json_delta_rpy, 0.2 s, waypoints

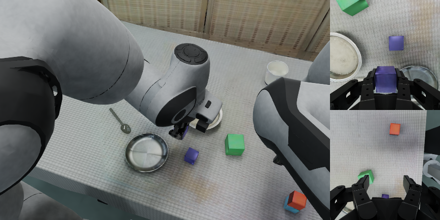R 336 -177 247, 0 -2 -100, -100 5 0, 62. L 383 69 105, 2 0 -100, -98 20 -2, 32. Camera -5 1 812, 52 17 -84, 32 -95 1

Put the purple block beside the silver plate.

{"right": {"position": {"x": 1.3, "y": 54.9, "z": -44.6}, "rotation": {"roll": 0.3, "pitch": 1.2, "yaw": 1.7}}, "left": {"position": {"x": 29.5, "y": 45.2, "z": -8.2}, "rotation": {"roll": 0.2, "pitch": 1.0, "yaw": -0.1}, "grip": 0.00}}
